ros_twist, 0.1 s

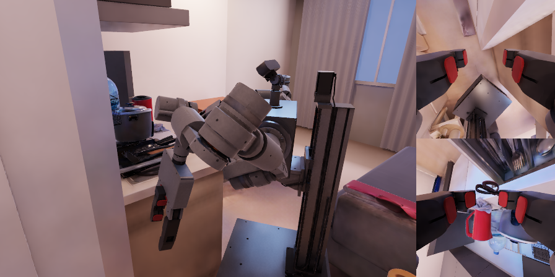R 698 -525 223, 81 19 -56, -26 97 -4, 37. L 393 439 151, 28 2 -96, 63 -76 17, 106. Base. Head -13 40. Camera 7 1058 753, 30 -89 -34, -95 -32 0

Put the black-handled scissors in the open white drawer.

right_twist: {linear: {x: -0.136, y: -0.047, z: -0.122}, angular: {x: 0.06, y: 0.05, z: 0.66}}
right_gripper: {position: 0.027}
left_twist: {linear: {x: 0.000, y: 0.000, z: 0.000}, angular: {x: 0.00, y: 0.00, z: 0.00}}
left_gripper: {position: 0.106}
cmd_vel: {linear: {x: 0.000, y: 0.000}, angular: {z: 0.00}}
head: {pan: 0.00, tilt: 0.00}
